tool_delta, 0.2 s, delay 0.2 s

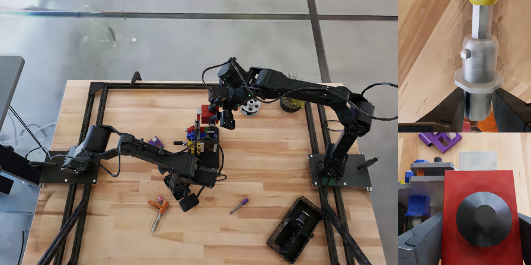R 44 835 450, -60 80 1, 2 0 100, 46. L -91 1006 214, -20 97 -14, 54 -1 -84, 18. Camera 1030, 0 91 41, 100 0 0

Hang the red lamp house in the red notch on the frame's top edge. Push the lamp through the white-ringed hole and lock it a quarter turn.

R500500500500500500455 L501499504501500500482
